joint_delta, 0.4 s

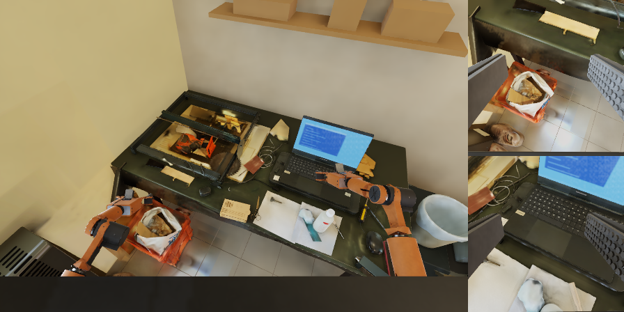R joints 112 -78 -87 -78 18 54 -9, 616 -378 266, 74 3 -67, 4 -100 -1, 73. L joints -80 -89 104 -100 16 46 -19, 546 393 198, 72 1 -70, 0 -100 -2, 73. Torso joints 210. Base. Camera 55 1 1013, 66 0 -75, 0 -100 0

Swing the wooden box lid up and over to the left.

B520497513
